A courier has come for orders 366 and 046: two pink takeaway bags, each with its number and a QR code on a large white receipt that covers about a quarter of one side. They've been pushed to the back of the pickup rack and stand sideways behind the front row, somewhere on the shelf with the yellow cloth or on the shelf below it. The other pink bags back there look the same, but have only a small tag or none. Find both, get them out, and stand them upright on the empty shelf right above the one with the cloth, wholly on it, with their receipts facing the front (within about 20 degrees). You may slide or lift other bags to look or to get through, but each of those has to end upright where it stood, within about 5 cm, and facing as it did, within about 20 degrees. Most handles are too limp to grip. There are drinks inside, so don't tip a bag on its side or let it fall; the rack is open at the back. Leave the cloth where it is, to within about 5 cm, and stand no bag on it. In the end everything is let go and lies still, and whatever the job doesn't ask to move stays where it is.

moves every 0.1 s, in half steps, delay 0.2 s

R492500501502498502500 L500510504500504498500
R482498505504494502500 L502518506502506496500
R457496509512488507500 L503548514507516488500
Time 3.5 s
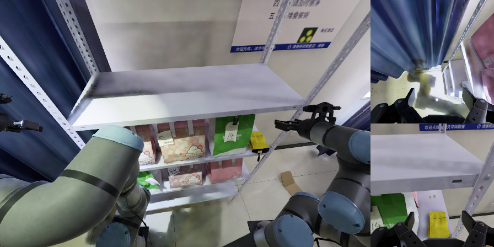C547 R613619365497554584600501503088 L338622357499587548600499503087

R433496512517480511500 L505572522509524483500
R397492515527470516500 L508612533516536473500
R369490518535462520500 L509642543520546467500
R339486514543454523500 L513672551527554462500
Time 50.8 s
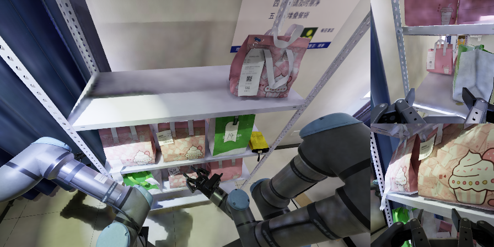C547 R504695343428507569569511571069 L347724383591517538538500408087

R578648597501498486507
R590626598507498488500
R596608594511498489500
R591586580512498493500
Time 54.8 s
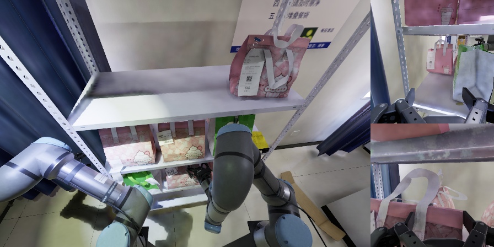C547 R513729381458505591591500542088 L347724383591517538538500408087

R490498497
R494498500
hold
hold
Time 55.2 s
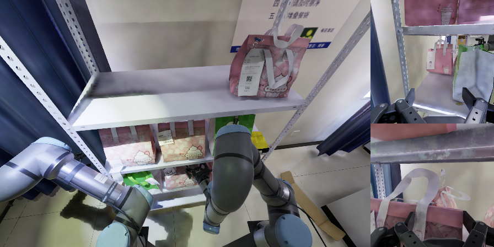C547 R512729381457505590590500543088 L347724383591517538538500408087

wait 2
R500498500500496500500
R504498502500494500500
R508500503500488500500
R512500505500484500500
R512500507500482500500
R510500507500480500500
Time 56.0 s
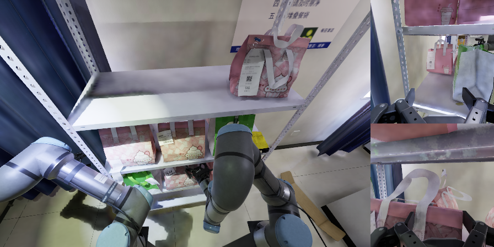C547 R512729381455505589589500546088 L347724383591517538538500408087

R506500506500480500500
R503500508500480500500
R503500508500480500500
R503500508500480500500
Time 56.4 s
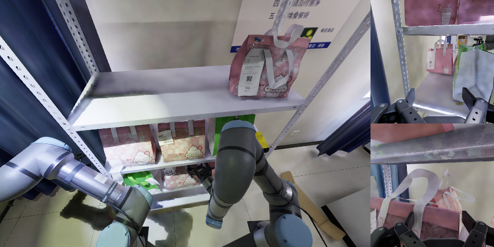C547 R513729382447505585585500553088 L347724383591517538538500408087

R501500508500480500500
R499500508500478500500
R491500509500478500500
R485500511500478500500
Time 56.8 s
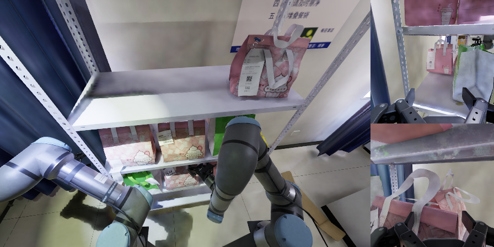C547 R513729383440505580580500560088 L347724383591517538538500408087

R481500511500478500500
R479500511500478500500
R482500503502480500500
R484500493502480500500
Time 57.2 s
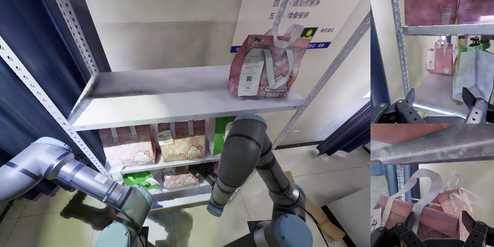C547 R511729384433505574574500567088 L347724383591517538538500408087

R492500475502478500500
R497502458500476500500
R501502446500476500500
R508504438500476500500
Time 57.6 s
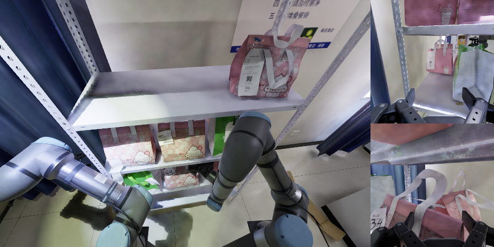C547 R509729383427504568568500573088 L347724383591517538538500408087

R510504435502476500500
R512506433502476500500
R512506433502478502500
R512506433502478502500
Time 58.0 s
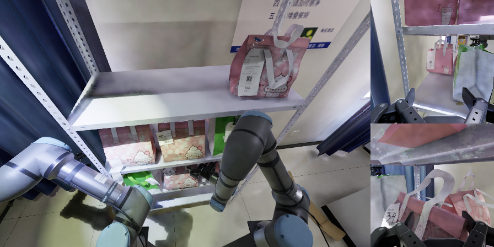C547 R510729376420504560560500580088 L347724383591517538538500408087

R514504433502480502500
R514504433502480502500
R514504443502484502500
R511504453502486502500
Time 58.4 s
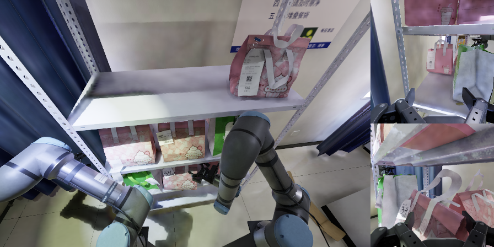C547 R511729368415503553553500585088 L347724383591517538538500408087

R508504468502490502500
R505502480500494500500
R503502488
R502502494
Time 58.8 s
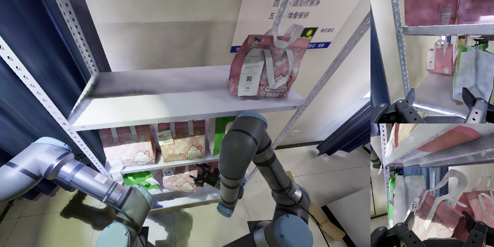C547 R512729363412501548548500588088 L347724383591517538538500408087

R502502496
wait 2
R500502500
R498502500500496500500
R496504504500492498500
R493504510500488498500
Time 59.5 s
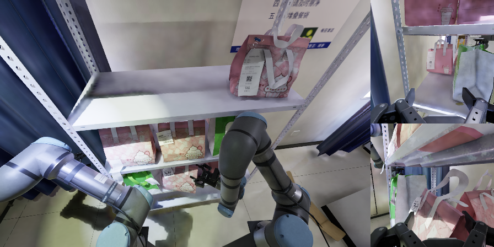C547 R512730362412502548548500588088 L347724383591517538538500408087

R491504511498486496500
R489504515498484496500
R489504515498484496500
R489504515498482496500
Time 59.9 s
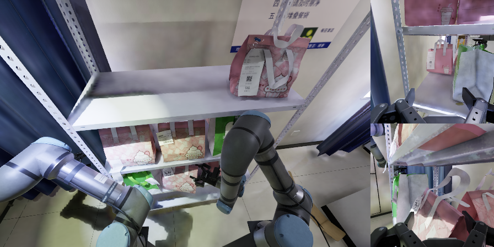C547 R511730363410503543543500590088 L347724383591517538538500408087

R491502513498486498500
R493502512500488498500
R495500508500492498460
R498500506500494498460
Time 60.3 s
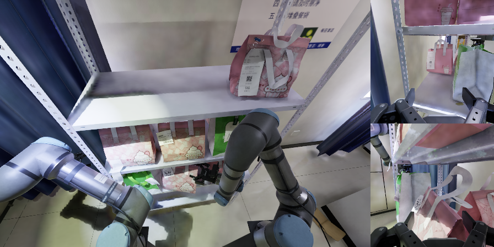C547 R510731365407505537537500593088 L347724383591517538538500408087

R498500504500498500460
hold
R500500502500500500460
R500500500500500500460
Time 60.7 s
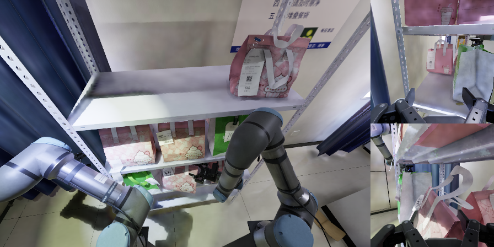C547 R510731366406505535535500594060 L347724383591517538538500408087

R500500500500500500460
R500502500500500500460
R502498500500500500462
R504494498500500500473
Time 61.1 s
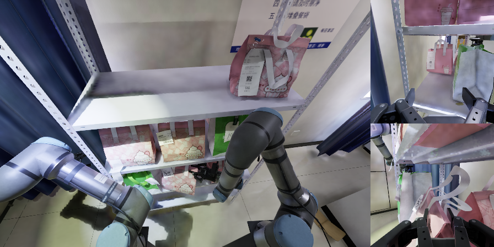C547 R510731366406505535535500594028 L347724383591517538538500408087

R508488497500500500475
R512482497500500500475
R510484497500500500475
R508488497
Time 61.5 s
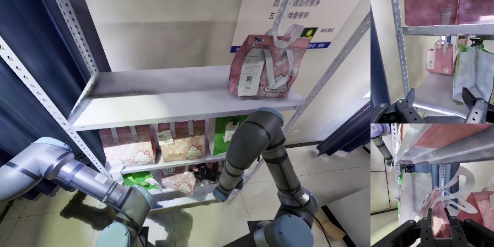C547 R510730365406505535535500594026 L347724383591517538538500408087

R504492498
R502496498
hold
hold
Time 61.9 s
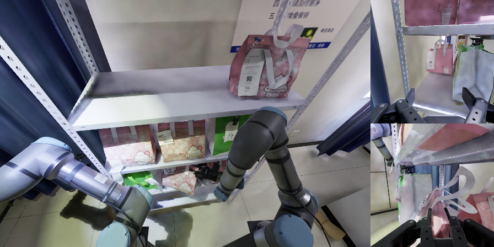C547 R511728365406505535535500594026 L347724383591517538538500408087

hold
R502500498
R502500494500504500490
R503500488500510500490
R503498482500516500490
R504498474502522502490
R504498468502528502490
R502500464502530504490
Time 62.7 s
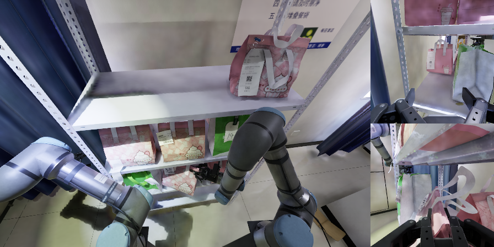C547 R511728363408505539539500592026 L347724383591517538538500408087

R502500462502532504490
R500500464502532504490
R498500466502532502490
R494500468502532502490
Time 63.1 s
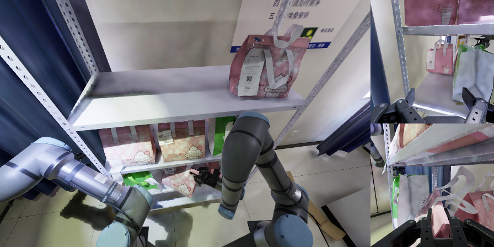C547 R511728359414503551551500586026 L347724383591517538538500408087

R492500467502530502490
R490500467502530502490
R488500467502530502490
R488500467502532502490
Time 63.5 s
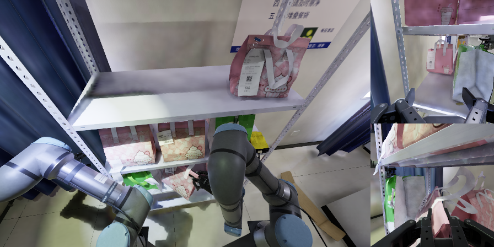C547 R510728355421502561561500579026 L347724383591517538538500408087

R488502467502534502490
R494502466502536502490
R500502466502536502490
R514502467502538502490
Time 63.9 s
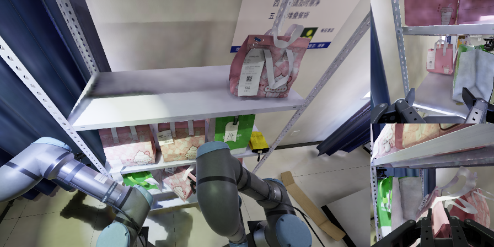C547 R508728351430501572572500570026 L347724383591517538538500408087

R526502468500540502490
R548502471500544500490
R568502474500546500490
R581502481500548500490
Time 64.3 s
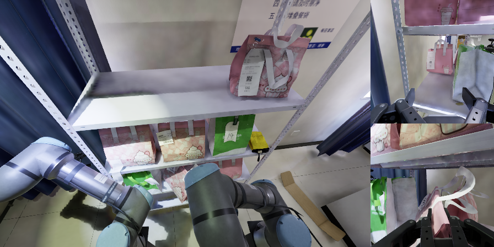C547 R510728348443500582582500557026 L347724383591517538538500408087

R591502486500548500490
R600502500498548500490
R605502515498548498490
R600502528496546498490
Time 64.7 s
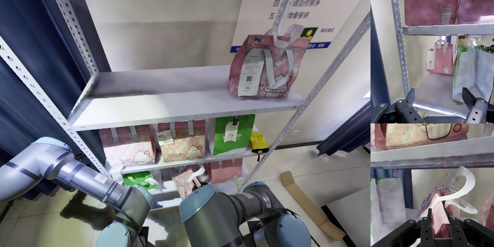C547 R520728346460500592592500540026 L347724383591517538538500408087

R592504538494542498490
R572510537494534498490
R554514534494526500490
R535518522496518500490
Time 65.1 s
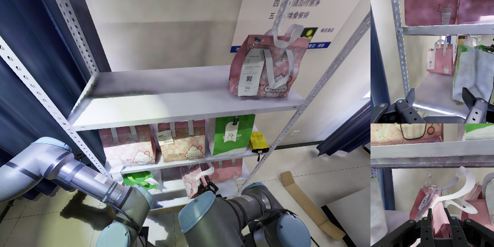C547 R531728349478502597597500522026 L347724383591517538538500408087

R521522515498510500490
R511518509498506498490
R506514504
R504508502500502500526
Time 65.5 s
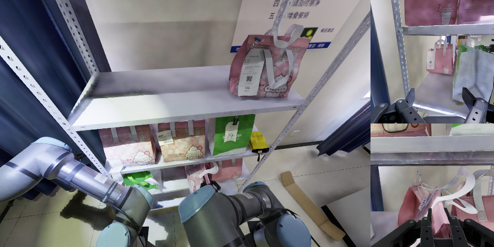C547 R535730352484503599599500516026 L347724383591517538538500408087

R502504502500502500526
R502502500500500500526
R502502500500500500526
R502502500500500500520
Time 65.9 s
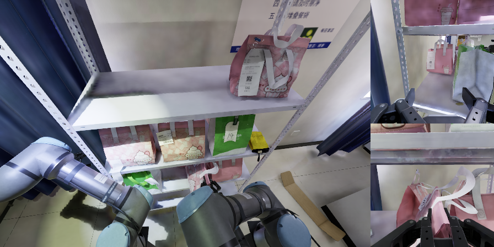C547 R536731352485504599599500515030 L347724383591517538538500408087

R502502500500500500505
hold
hold
R503500492500500500513
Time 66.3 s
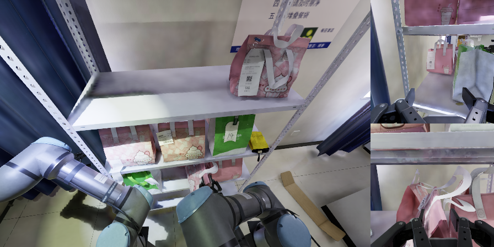C547 R536731352485504599599500515051 L347724383591517538538500408087

R503500482502500500513
R505500456502500500513
R506502434504502498513
R506502414
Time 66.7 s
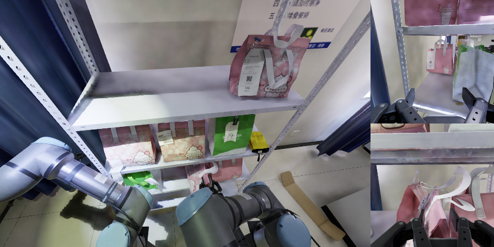C547 R536731350485503599599500515061 L347724383591517538538500408087

R506504404506502498500
R492510409502498496500
R477514416499494492500
R444526430491486483500
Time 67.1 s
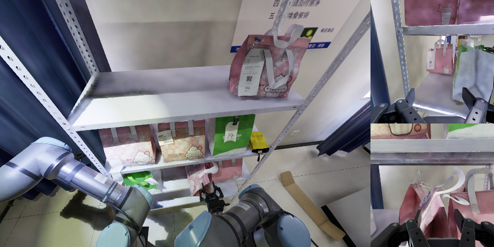C547 R536732340486502599599500514064 L347724383591517538538500408087

R418534441485480477500
R395536457482476475500
R380532472480474473500
R382520490481478477500
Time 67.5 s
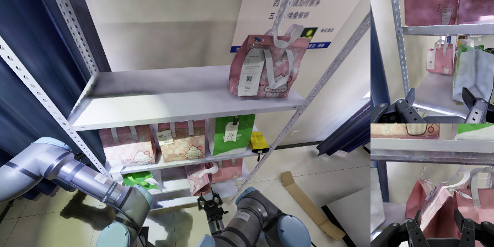C547 R530735332480507598598493520064 L347724383591517538538500408087

R389508507483480481500
R400496522487486487500
R412488534489492491500
R425482549492496495500
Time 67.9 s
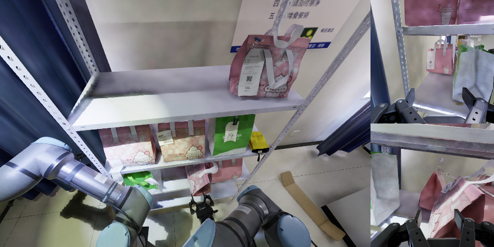C547 R516738331472518594594486530064 L347724383591517538538500408087

R432480560494500498500
R441476570496504500500
R449476581496506502500
R456474591498508504500
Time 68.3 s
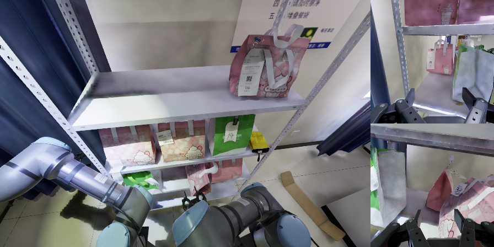C547 R506737337471522593594485532064 L347724383591517538538500408087

R464474600499508508500
R471474606503510510500
R479476611505510512500
R487478615509510515500
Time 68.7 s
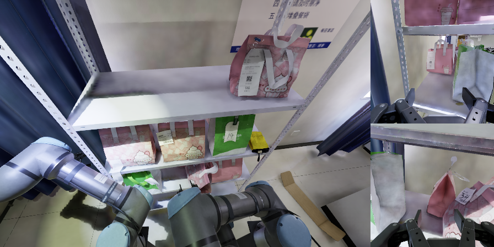C547 R501734346474523594595487530064 L347724383591517538538500408087

R490478618513510515500
R496480620515508517500
R500482620519508517500
R503484614519506517500
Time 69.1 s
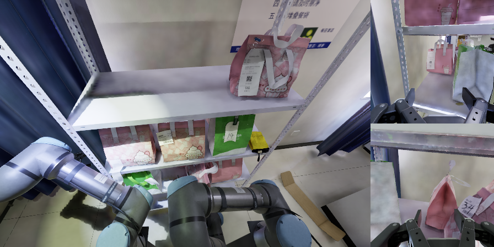C547 R498731361476518595596492525064 L347724383591517538538500408087

R505486609521506517500
R506488595521504513500
R507490585521502511500
R506492565517502509500
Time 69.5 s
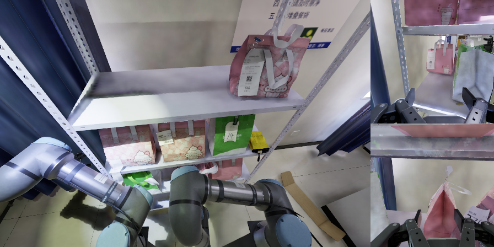C547 R498729374478509597597498523064 L347724383591517538538500408087

R505494550514502507500
R504496532510500505500
R503498520506500502500
R501500510
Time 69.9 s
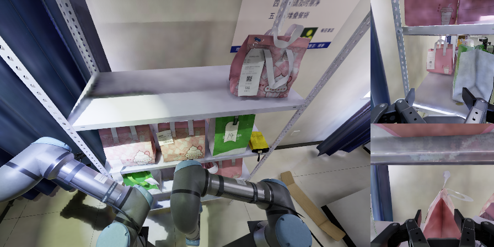C547 R498728382478501598598500522064 L347724383591517538538500408087

R502500504
hold
hold
hold
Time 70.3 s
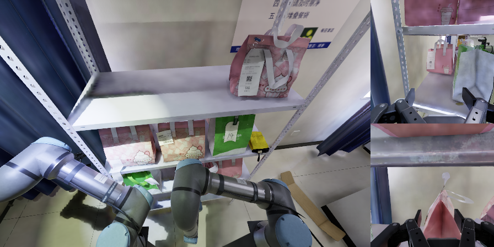C547 R498728383478500598598500522064 L347724383591517538538500408087

R501504508500504500509
R501506516500506500509
R500512536500514500509
R499516554500520500509
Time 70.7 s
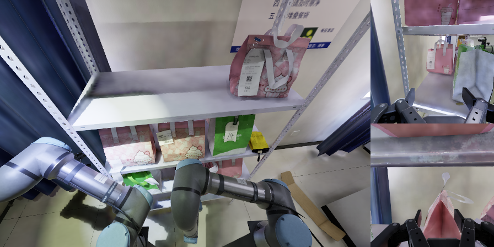C547 R498728383479500598598500521064 L347724383591517538538500408087

R499522576500528500500
R498524592500532500500
R498522594500530500500
R498518592500524500500
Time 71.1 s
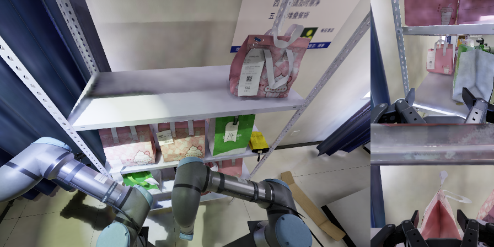C547 R498730390487500599599500513073 L347724383591517538538500408087

R500512586500516500500
R501508582500510500500
R499504576500506500500
R499502574
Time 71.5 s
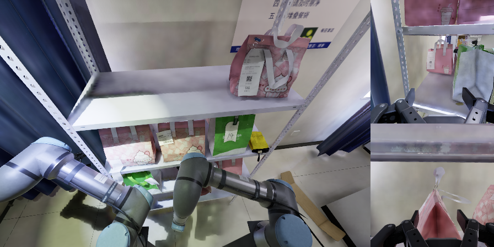C547 R498732401497500600600500503073 L347724383591517538538500408087

R500502560
R501500548
R500500532500500500460
R501500520500500500460
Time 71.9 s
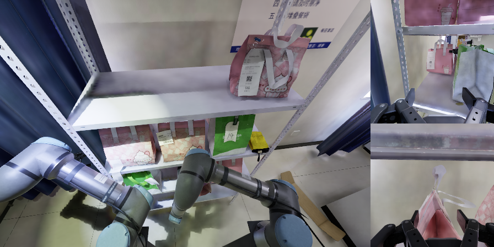C547 R498732409498500600600500502073 L347724383591517538538500408087

R499502512500500498460
R500502506
R500502502500500498460
R500500502500500500460
